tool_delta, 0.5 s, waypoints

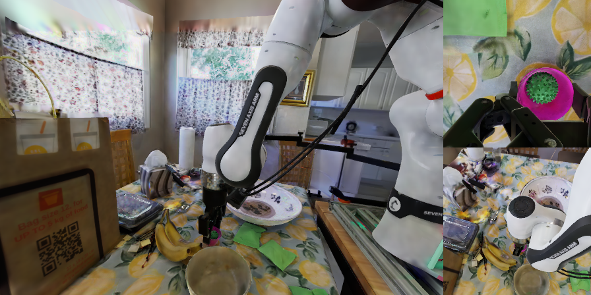R -2 382 490, 0 100 -1, -42 -1 -91, 60. Camera 414, 2 20 98, 100 -8 0

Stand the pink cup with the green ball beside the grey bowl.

R500500500500500500528
